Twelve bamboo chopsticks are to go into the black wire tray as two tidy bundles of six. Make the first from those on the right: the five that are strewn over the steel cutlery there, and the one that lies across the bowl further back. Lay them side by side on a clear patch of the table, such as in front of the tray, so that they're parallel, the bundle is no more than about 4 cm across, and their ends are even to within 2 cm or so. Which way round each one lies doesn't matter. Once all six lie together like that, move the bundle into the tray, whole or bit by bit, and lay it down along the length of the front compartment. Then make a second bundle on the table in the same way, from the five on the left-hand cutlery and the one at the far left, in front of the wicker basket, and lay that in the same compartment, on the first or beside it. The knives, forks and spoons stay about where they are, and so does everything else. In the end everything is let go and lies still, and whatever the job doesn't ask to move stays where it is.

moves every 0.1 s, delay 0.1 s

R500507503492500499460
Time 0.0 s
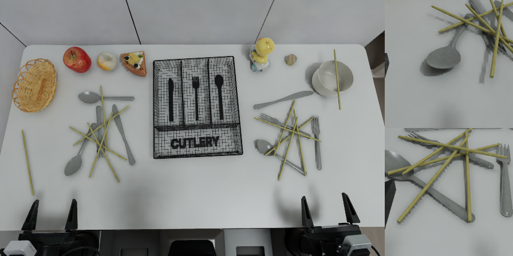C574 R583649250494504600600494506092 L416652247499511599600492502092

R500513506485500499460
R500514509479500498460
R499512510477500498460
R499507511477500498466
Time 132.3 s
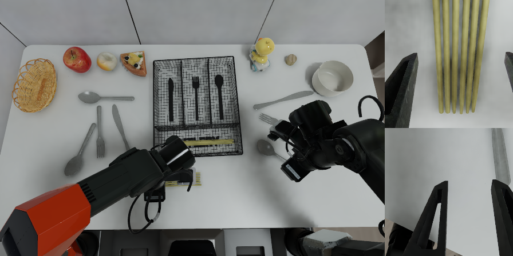C574 R566654270501600500576499564026 L479667260499600501505501400054

hold
hold
L500510501
L500518500
L498517499
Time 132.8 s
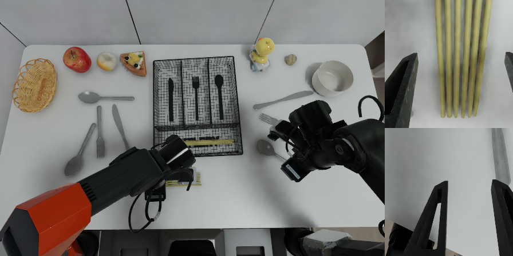C574 R566654270501600500576499564026 L479670260501600501505501400054

L497514498
L499512499
L499512499
L499510499
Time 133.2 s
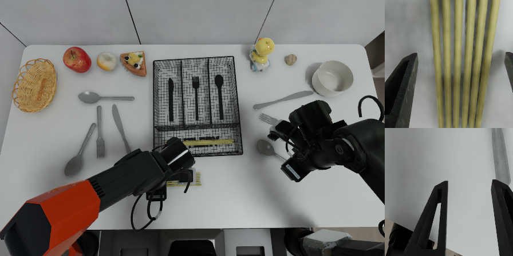C574 R566654270501600500576499564026 L479674260500600501505501400054

L499506499500500500495
L499503499500500500495
L499502499500500501490
L499502500500500501490
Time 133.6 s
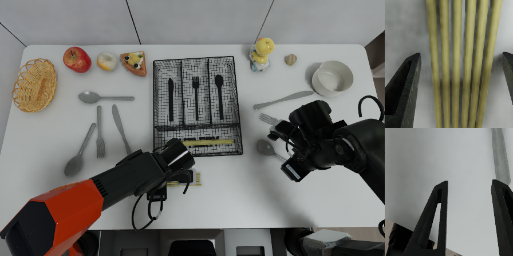C574 R566654270501600500576499564026 L479675260501600500505500400047

L499502500500500501490
L499502500500500500490
L499502499500500501490
L499502499500500501490
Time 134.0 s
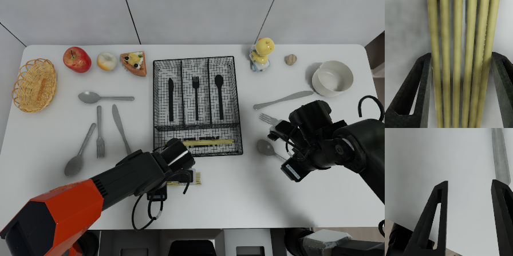C574 R566654270501600500576499564026 L479675260501600501505500400032

L499502499500500501490
L499502500500500501490
L499502500500500501490
L499502500499500500490
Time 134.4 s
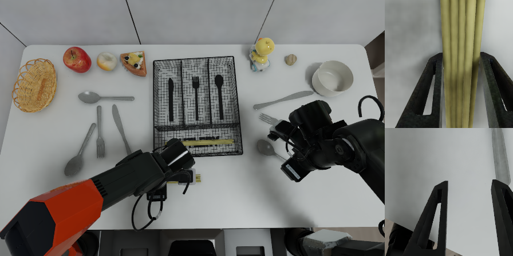C574 R566654270501600500576499564026 L479675260501600501504501400019

L499502499499500500491
L499502499500500500492
L499502499500500501495
L499502499499500501495
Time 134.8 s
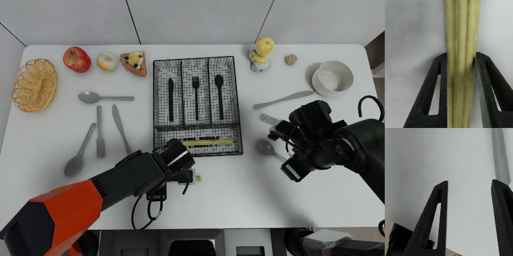C574 R566654270501600500576499564026 L479675260501600501505501400016

L499498499499500501505
L500495499
L500493499
L501492500
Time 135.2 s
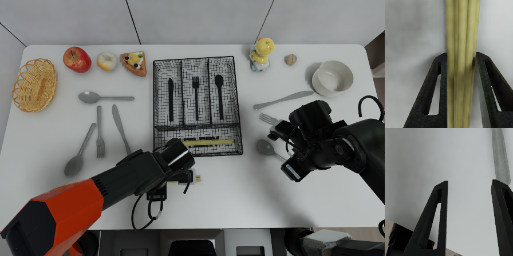C574 R566654270501600500576499564026 L478675260499600499504500400016

L502490501
L503488502
L503490502
L503492502
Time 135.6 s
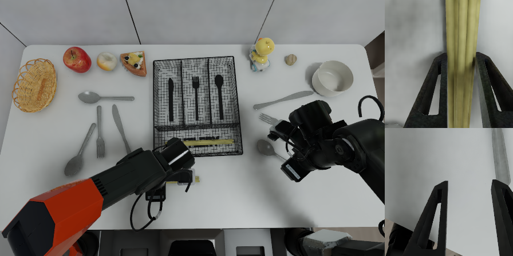C574 R566654270501600500576499564026 L478674260498600499504499400016

L502494501
L502494501
L502494501
L502494501
L502495501
L501496501
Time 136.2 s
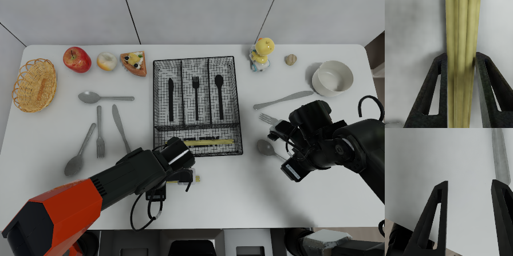C574 R566654270501600500576499564026 L478673260499600499504499400016

L501497500
L500499500
hold
hold
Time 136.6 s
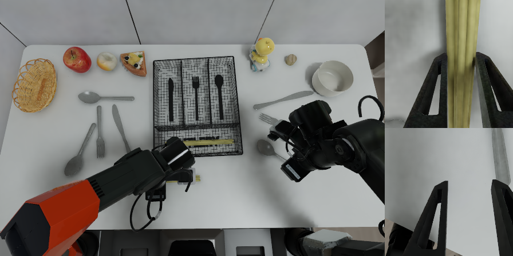C574 R566654270501600500576499564026 L478672260499600500504500400016

hold
L503488503501500500500
L506477507503500500500
L516471517507500499500
L523472523509500499500
L528481527510500500500
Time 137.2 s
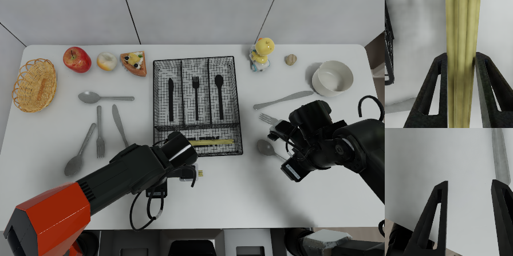C574 R566654270501600500576499564026 L482662265500600508505508400016

L528488528511500500500
L528492527510501500500
L528497527512501500500
L529502529514500500500
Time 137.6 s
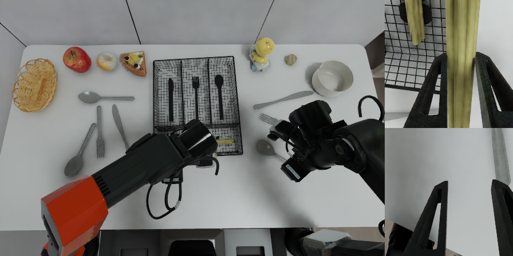C574 R566654270501600500576499564026 L492657277499597523504523403016

L525505523511500501500
L523511520509500500500
L521517520509501500500
L516524515503501500500
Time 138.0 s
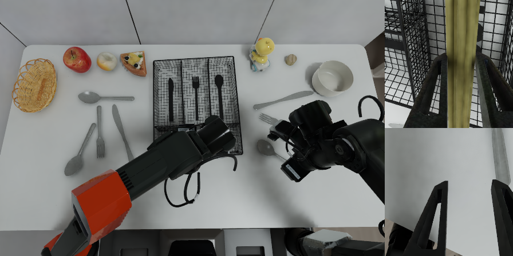C574 R566654270501600500576499564026 L500659287499592538505538408016

L509530508497500501500
L503529504494500502500
L500525502493500502500
L499517501494500501500
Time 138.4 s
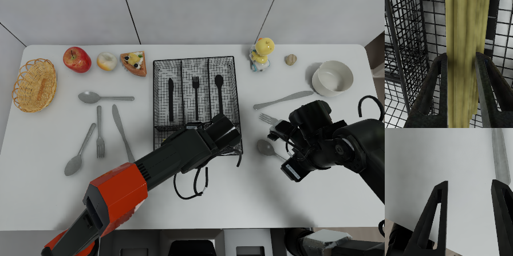C574 R566654270501600500576499564026 L503668288499594533504533406016

L499512501496500501500
L499506501498500500514
L500504501499500500514
L500503501499500500510
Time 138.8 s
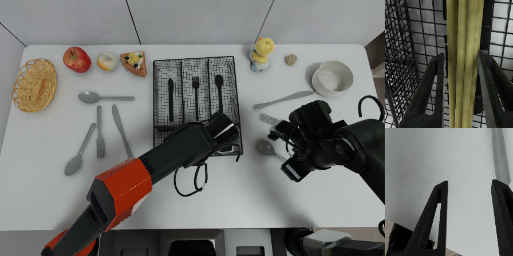C574 R566654270501600500576499564026 L503671288499595530504530405028

L500503501
L499503501
L499503500
L499503500
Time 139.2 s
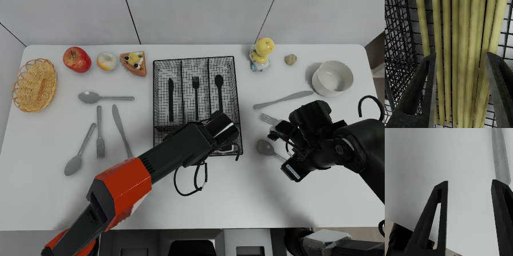C574 R566654270501600500576499564026 L503671289499595530504530405030

L500495500503500501500
L500487500506500501500
L493479499504500500500
L487473498
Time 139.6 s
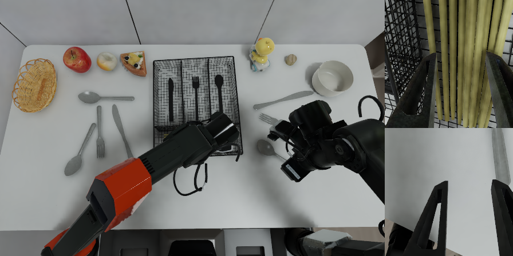C574 R566654270501600500576499564026 L502669289497594533503533406030

L479468499
L474469501499499499500
L482480500
L493491501
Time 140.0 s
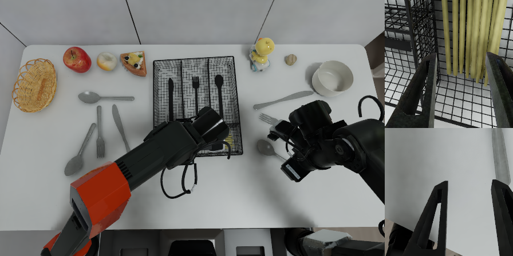C574 R566654270501600500576499564026 L493659288497595532505532405030

L500498500
hold
hold
L497498499499499499500
L485496500497494498500
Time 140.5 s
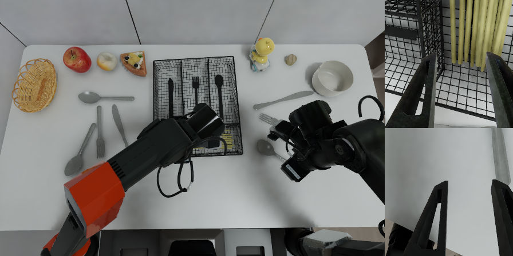C574 R566654270501600500576499564026 L494658288498595532505532405030

L468494499495487498500
L452490498493479496500
L442488493492475495500
L435489487491472496500
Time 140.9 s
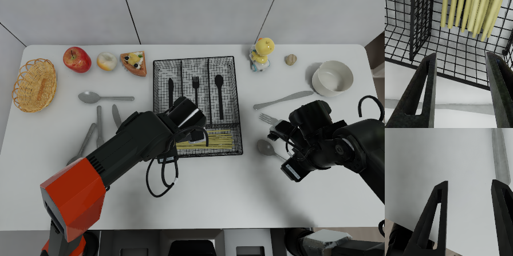C574 R566654270501600500576499564026 L479656286497598521529521407030

L434491479490471496500
L437494473490471496500
L444497470491473496500
L454498470492476496500
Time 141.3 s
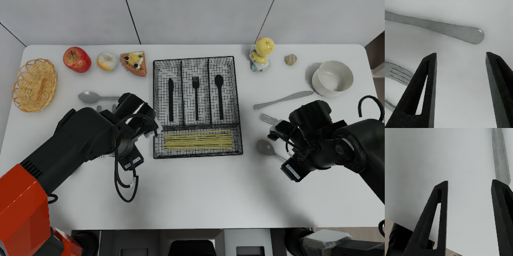C574 R566654270501600500576499564026 L456654276497600506564507423030

L466499475494481497500
L479500484496488499500
L490501492498495500500
L497501497
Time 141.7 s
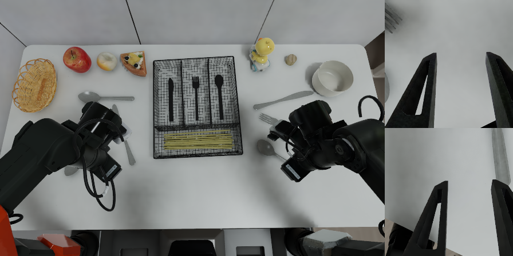C574 R566654270501600500576499564026 L447654269500600500576500435030

hold
hold
hold
hold
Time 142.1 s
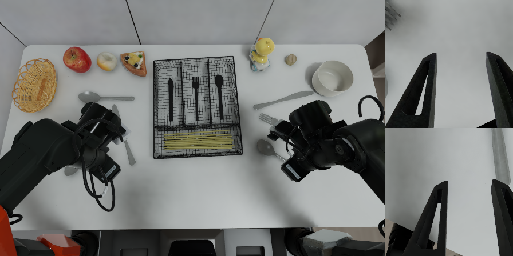C574 R566654270501600500576499564026 L447654269499600500576500436030

hold
hold
hold
hold
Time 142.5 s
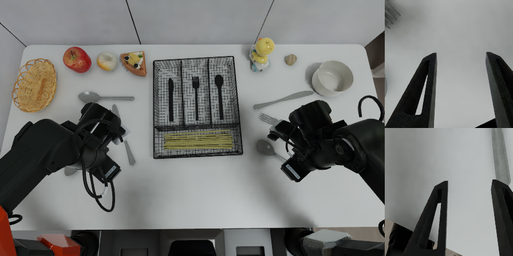C574 R566654270501600500576499564026 L447654269499600500577500436030

hold
hold
hold
hold
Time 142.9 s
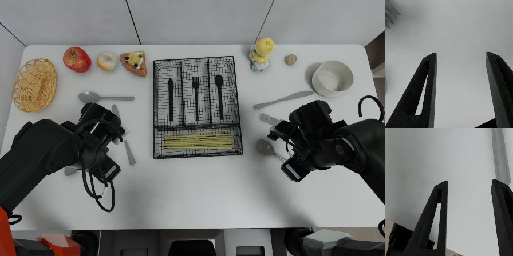C574 R566654270501600500576499564026 L447654269499600500577500436030

hold
hold
hold
hold
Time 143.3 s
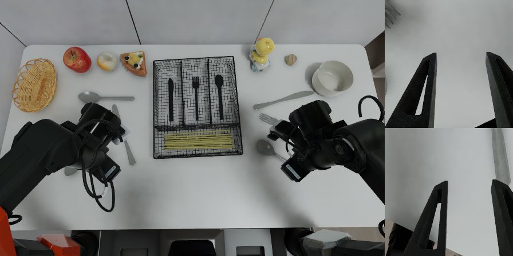C574 R566654270501600500576499564026 L447654269499600500577500436030

done
